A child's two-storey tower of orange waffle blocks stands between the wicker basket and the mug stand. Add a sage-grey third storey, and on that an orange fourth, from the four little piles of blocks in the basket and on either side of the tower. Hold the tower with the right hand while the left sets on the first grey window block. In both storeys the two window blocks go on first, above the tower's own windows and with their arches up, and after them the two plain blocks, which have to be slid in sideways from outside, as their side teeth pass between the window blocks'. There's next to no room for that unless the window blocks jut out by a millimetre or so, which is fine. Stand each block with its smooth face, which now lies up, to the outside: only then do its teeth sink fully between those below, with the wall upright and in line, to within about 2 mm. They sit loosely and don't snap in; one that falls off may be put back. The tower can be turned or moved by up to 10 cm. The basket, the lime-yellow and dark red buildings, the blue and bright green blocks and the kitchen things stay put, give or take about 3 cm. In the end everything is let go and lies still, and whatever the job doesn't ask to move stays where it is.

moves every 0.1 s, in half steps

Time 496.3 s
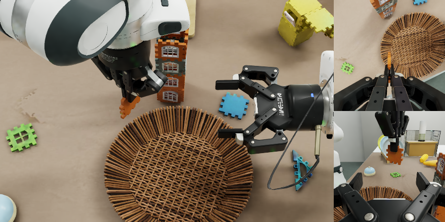C560 R515669356400504501501499600087e592582271 L481667359500600501579500438006e409580265

R559502570497508485500 L516502568498638499494
R537506593497508482500 L517502567498638499494
R513514612497508482500 L516500565497638497494
R497522625497506482500 L514500564497638497494
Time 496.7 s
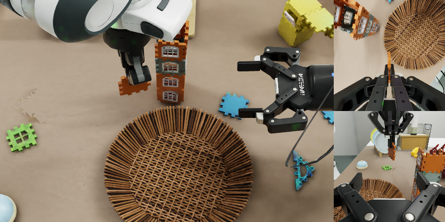C560 R522668365401512506505498600087e593582272 L483667368501600501523501403006e411581272

R489526632496504486500 L513500566498640499494
R481532635496502489500 L512500564498640499494
R477534624495502493500 L510500563498640499494
R475534614 L509500565498638499494
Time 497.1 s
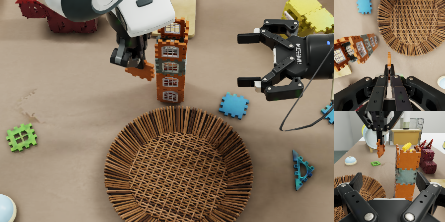C560 R523669380402516507507498600087e595585281 L484667375502600501456502410006e413583279

R471532591 L506500565498638499494
R468530570 L503500565498638499494
R453528550 L503500565500636500494
R442528538 L503502565500634500494
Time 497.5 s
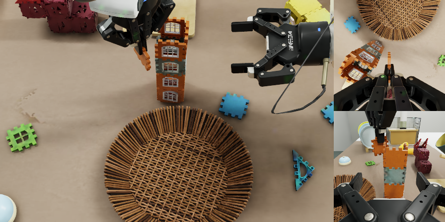C560 R520671387401516507506499600087e596588288 L485668384503600501410503457006e414585285

R430526530 L505504559500616500494
R423526530 L508506553497598500494
R428522531 L510508545497568500494
R436520533 L512506536497544500494
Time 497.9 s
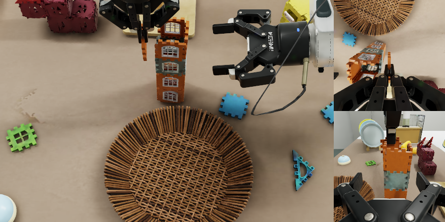C560 R512673387402518505504498600087e594589290 L486669390503600500400503499006e415588291

R450518531497506500500 L514504527497526500494
R460516532497506500500 L513502519497516500494
R472516531497506500500 L511500515497510500494
R477514530497508500500 L509500511497508500494
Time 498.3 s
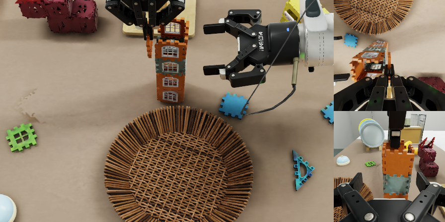C560 R509674388402518504504498600087e593590292 L489669392504600500400503505006e416589294

R478514529497508500500 L504498508497508500494
R478512529497508500500 L501498508497508500494
R478512526497506500500 L498498509497506500494
R479512522 L498500509497506500494
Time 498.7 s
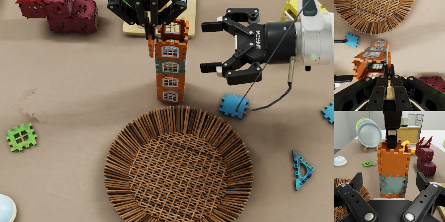C560 R508674390402518506506499600087e593590292 L489669392504600500400504506006e416589294

R487510515 L496500507497506500494
R494506510 L498500509497506500494
R501500506 L498500506
R503498500 L499500504
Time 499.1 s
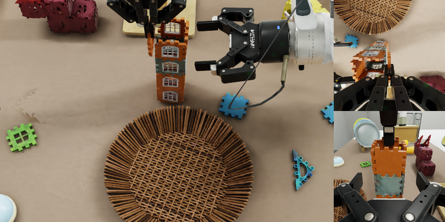C560 R506676392402517507507500600087e593592295 L489669393503600499400503508006e417590296

R504496498
R503496497
R504496495
R504498495
R504498495
R504498495
R504498495
R504498495
R504498495
R504498495
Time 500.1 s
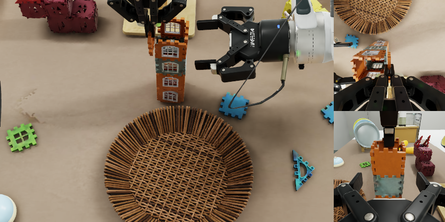C560 R506675392402517507507499600087e593592295 L489669393504600499400504509006e417590296

R504500495
R504500495
R504502495
R503502497
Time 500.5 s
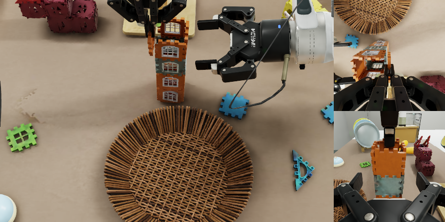C560 R506675392402518507507500600087e593591294 L489669393504600499400504509006e417590296

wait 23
R498500499
R497500500
R493500499
R490500499
R484500500
R479502501
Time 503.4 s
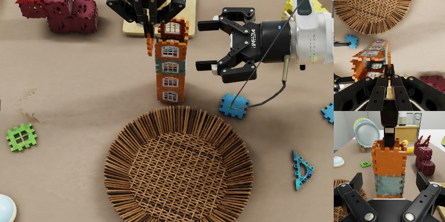C560 R506675391402518507507500600087e593591294 L488669393503600499400503508006e416590296

R473502501
R468504504
R465504507
R464506512
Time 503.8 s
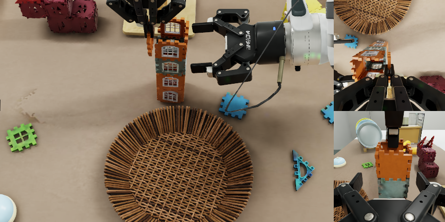C560 R504675390402518505505499600087e592591294 L488669393503600499400503508006e416590296

R464508515
R463510519
R464512522499506502500
R462512523499506502500
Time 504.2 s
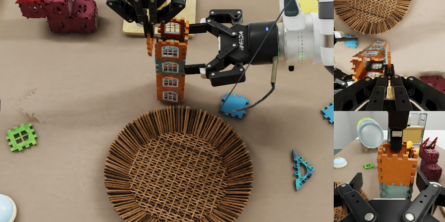C560 R501675389402518504504499600087e591591294 L488669393503600499400503508006e416590296

R468512526499508502500
R470512524499508502500
R471512525499508502500
R471512525499506502491
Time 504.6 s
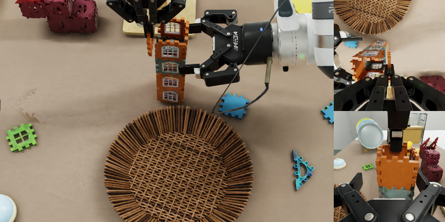C560 R498675389402518504504499600087e590592295 L488669393503600499400503508006e416590296

R472512524499506502491
R474512525499506502491
R475512524499508502500
R478510523499508502500
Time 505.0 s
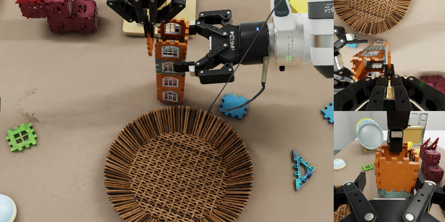C560 R497675389402517504504499600078e590592296 L489669393503600499400503508006e416590296

R482510522500508500500
R482510522500506500500
R485510521500506500500
R485510521500506500500
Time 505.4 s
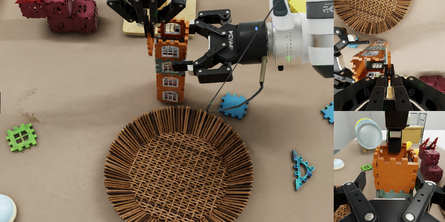C560 R496676390402518505505499600078e590592296 L489669393503600499400504508006e416590296

R486508517
R490506512
R494504508
R499502504
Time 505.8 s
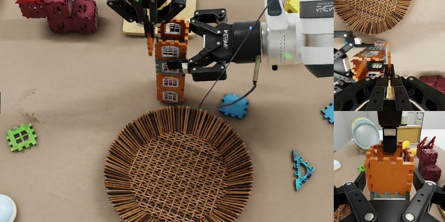C560 R494677392402518507507500600078e589593297 L489669393503600499400504508006e416590296

hold
hold
hold
hold
R503498497500500500495
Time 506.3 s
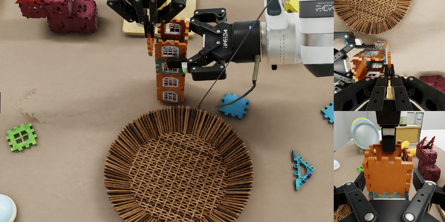C560 R494677392402518507507500600078e589594298 L489669393503600499400504508006e416590296

R503498497500500500495
R503498497500500500495
hold
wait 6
R503498497500500500494
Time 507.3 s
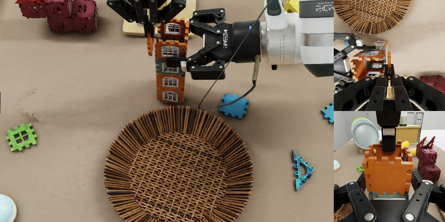C560 R494677393402518507507500600073e589594298 L489669393503600499400503508006e416590296

R503498497500500500494
R503498497500500500494
hold
hold
hold
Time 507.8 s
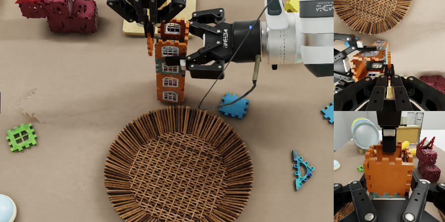C560 R495677392402518507507500600067e589593297 L489669393503600499400503508006e416590296

hold
hold
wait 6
R500500500500500500495
R500500500500500500495
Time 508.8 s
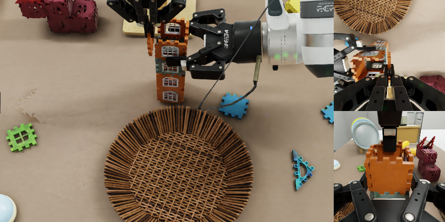C560 R495677392402518507507500600064e589593297 L489669393503600499400503508006e416590296

R500500500500500500495
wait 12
L502500501
L503500500
L504500501
L504500501
L506500502
L504500501
L503500503
L503500503
L502500504
L502500504
L502500504
L502500504
L502500504
hold
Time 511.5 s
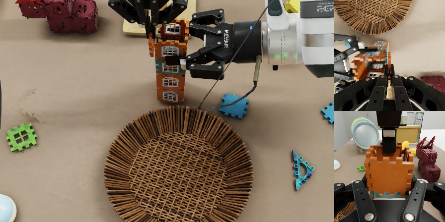C560 R495677392402518507507500600062e589593297 L489669392504600499400504508006e417590296

hold
hold
hold
hold
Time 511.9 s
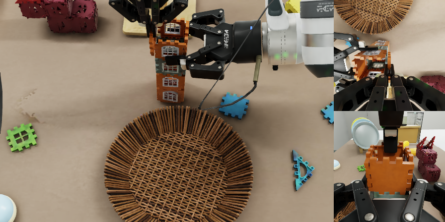C560 R495677392402518507507500600062e589593297 L490669393504600499400504508006e417590296

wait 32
L501498498
L503500500
hold
L503500500
hold
L503500500
hold
hold
hold
hold
hold
hold
hold
hold
hold
hold
hold
hold
hold
hold
hold
hold
hold
hold
hold
hold
L502498501
hold
L503500500
hold
L503500500
hold
hold
hold
hold
hold
hold
hold
hold
hold
hold
hold
L500502500
hold
hold
hold
hold
hold
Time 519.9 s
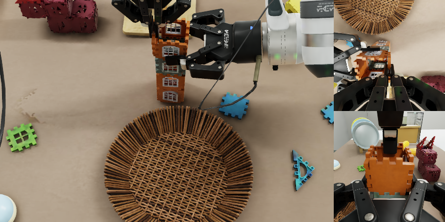C560 R495677392402518507507500600062e589593297 L491669393503600499400503508006e417591297

hold
hold
hold
hold
hold
hold
hold
L503500500
hold
hold
hold
hold
hold
hold
hold
hold
hold
hold
hold
hold
L502500501
hold
L503500500
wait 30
L502500501
hold
hold
L504500501
hold
hold
hold
hold
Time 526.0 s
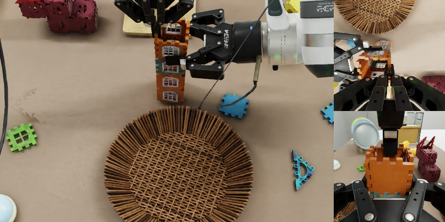C560 R495677392402518507507500600062e589593297 L492669393504600499400504508006e418591297

hold
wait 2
L498500499500500500514
L498500499500500500510
L498500499500500500510
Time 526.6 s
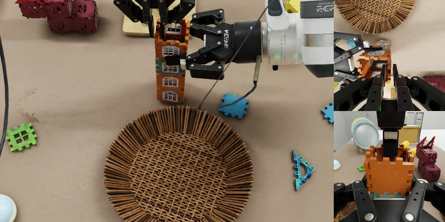C560 R495677392402518507507500600062e589593297 L492669393504600499400504508016e418591297

hold
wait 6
R500500500500500500492
R500500500500500500492
R500500500500500500492
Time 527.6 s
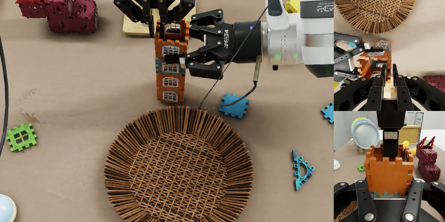C560 R495677392402518507507500600055e589593297 L492669393504600499400504508016e418591297

hold
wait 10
L498500499500500500508
L500498500500500500508
L500498500500500500507
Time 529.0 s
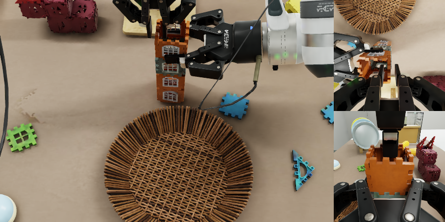C560 R495677392402518507507500600054e589593297 L492669393503600499400504508024e418591297

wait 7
L500496500
L500490500
L500476500
L500464500
L498458499
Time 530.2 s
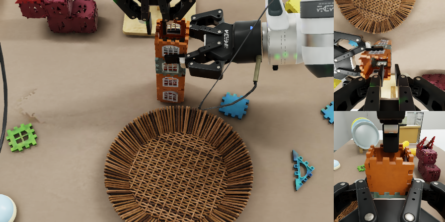C560 R495677392402518507507500600054e589593297 L492666393504600500400504508024e417591297

L500458497
L505470497496500502540
L511480496496500502540
R500500500500500500505 L524492496496500505540
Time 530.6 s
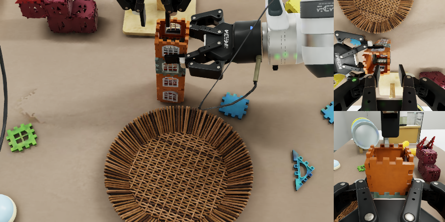C560 R495677392402518507507500600054e589593297 L492662393503600500400503508045e418590296

R500500500500500500505 L535498495498498506540
R500500500500500500505 L540502499499498507532
L540504502499498507519
L530506507498498506506
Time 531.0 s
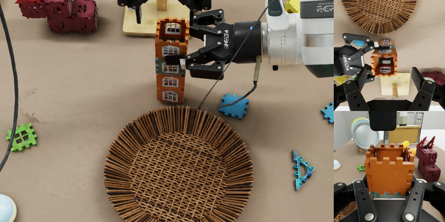C560 R495677392402518507507500600059e589593297 L496661391501600501400501508084e419591297

L521506509
L512506510
L508504509
L506504508
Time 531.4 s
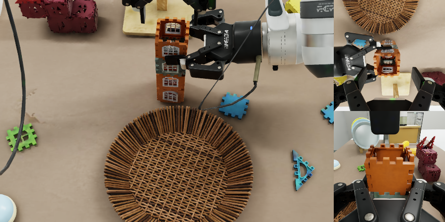C560 R495677392402518507507500600059e589593297 L497661391500600500400500507084e421592298

L508504506
L509504505
L506502502
hold
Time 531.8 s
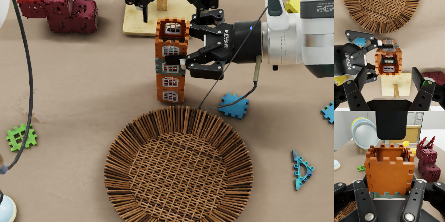C560 R495677392402518507507500600059e589593297 L498662392499600500400499507084e422594300

hold
L498498499
L497498497
L497500497
L497500497
L497500497
L497500497
L497500497
L497500497
L497500497
L497500497
L497500497
L497500497
L497500497
hold
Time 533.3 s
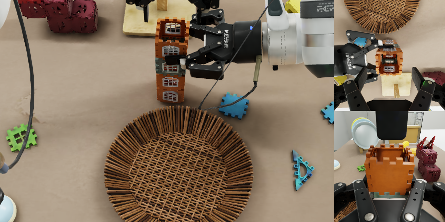C560 R495677392402518507507500600059e589593297 L498662392499600499400499507084e422594300

hold
hold
hold
hold
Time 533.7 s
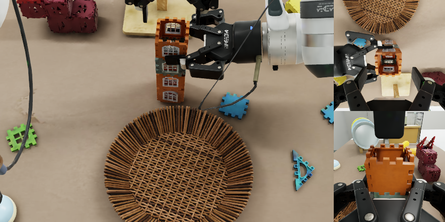C560 R495677392402518507507500600059e589593297 L498662392499600500400499507084e421594300

hold
hold
hold
R500500500500500500524
R500500500500500500524
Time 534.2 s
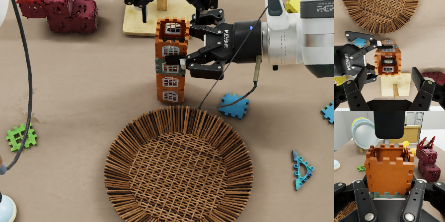C560 R495677392402518507507500600066e589593297 L498662392499600499400499507084e421594300

R500500500500500500524
R499500502500500500511
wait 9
R500502500
R500504500
R499510502
R499516502
R499524502 L500504500
R499534502 L500506500
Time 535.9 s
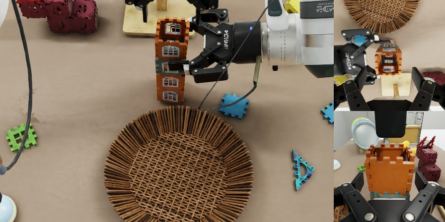C560 R495677392402518507507500600084e589594297 L498662392499600500400499507084e421594300

R500542503 L500516500
R500546503 L501524498
R500544503 L501534498
R499540504 L501540498
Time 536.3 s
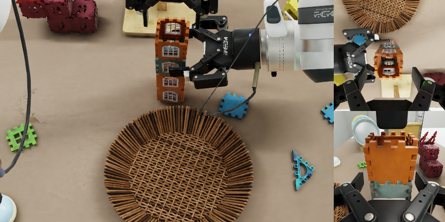C560 R495682392402518507507500600084e590595299 L498665392499600500400500507084e421594300

R499532504 L500540500
R499526507 L500540500
R499520507 L499534502
R499516507 L500530503
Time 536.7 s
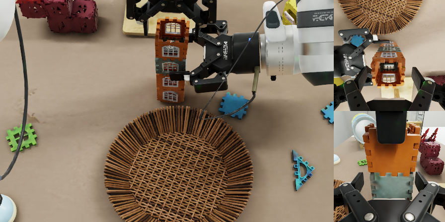C560 R495684391402518506507500600084e590596301 L498671392500600500400500507084e421594300

R496512507 L500524503500500500492
R496512507 L500520503500500500492
R496510507 L500512503500500500492
R498510509 L502508504
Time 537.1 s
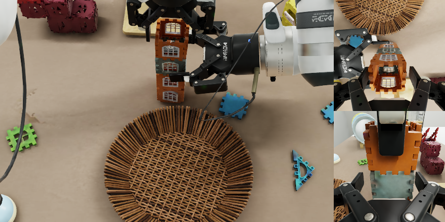C560 R495685391402518506506500600084e590596301 L498673392500600499400500507076e421594300

R498508509 L503504503
R499504507 L503502503
R499502504 L503502503
L503502503
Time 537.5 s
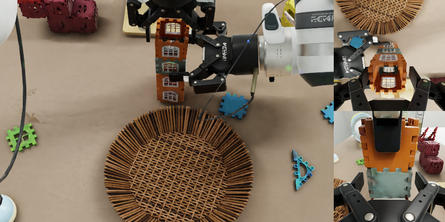C560 R495686392402517507507500600084e590597302 L498674392500600499400500507076e421594300

L502502504
L502502504
hold
hold
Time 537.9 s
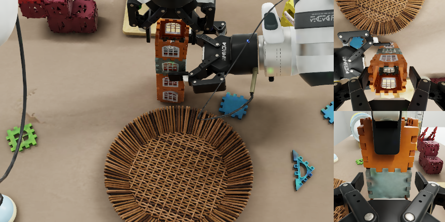C560 R495686392402518507507500600084e590597302 L498674392500600499400500507076e421594300

hold
hold
hold
hold
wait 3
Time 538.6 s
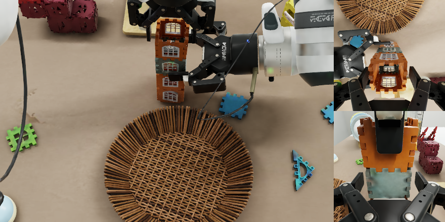C560 R495686392402518507507499600084e590597302 L498674392500600500400500507076e421594301

hold
hold
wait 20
R500500500499500502488 L500500500500500500494
R500500500499500502488 L500500500500500500494
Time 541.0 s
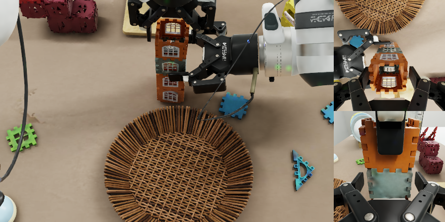C560 R495686392402518507507500600078e589597302 L498674392500600499400500507072e421594301

R500500500499500502489 L500500500500500500495
hold
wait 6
R500500500502500501494 L500500500500500500495
R500500500502500501494 L500500500500500500495
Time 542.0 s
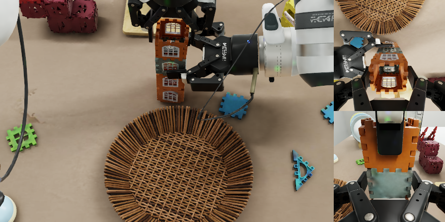C560 R495686392402518507507500600069e590597302 L498674392500600499400500507067e421594301

R500500500502500501494 L500500500500500500495
hold
hold
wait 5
R500500500500498500495 L500500500500500500495
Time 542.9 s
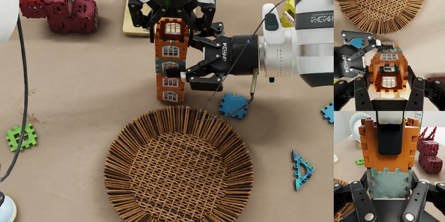C560 R495686392402517508508500600066e590597302 L498674392500600499400500507064e421594301

R500498500500498500494 L500500500500500500495
R500498500500498500495 L500500500500500500495
hold
hold
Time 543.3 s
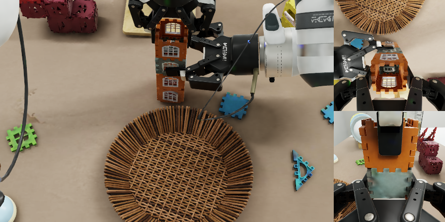C560 R495686392402517507507500600060e590597302 L498674392500600499400500507060e421594301

hold
hold
hold
hold
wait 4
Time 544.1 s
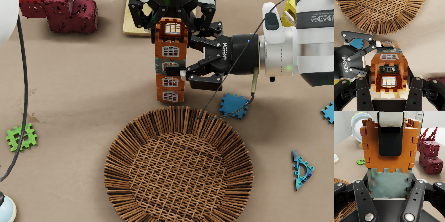C560 R495685392402517507507499600060e590597302 L498674392500600499400500507060e421594301

hold
hold
L500500500500500500494
L500500500500500500494
L500500500500500500495
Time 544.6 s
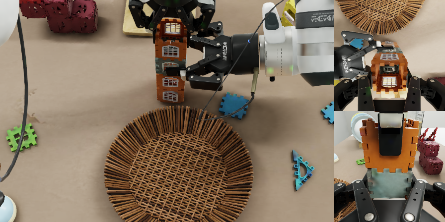C560 R495686392402517507507499600060e590597302 L498674392500600499400500507055e421594301

hold
hold
hold
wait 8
R500500500500500500494
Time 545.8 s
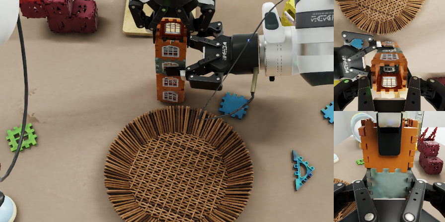C560 R495686392402517507507500600060e590597302 L498674392500600499400500507055e421594301

R500500500500500500494
R500500500500500500494
hold
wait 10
L500500500500500500505
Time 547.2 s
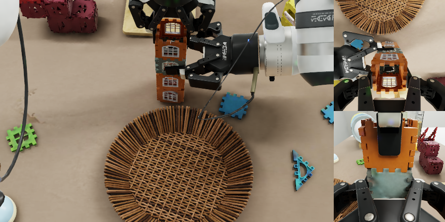C560 R495686392402517507507500600055e590597302 L498674392500600499400500507055e421594301

L500500500500500500505
L500500500500500500505
hold
hold
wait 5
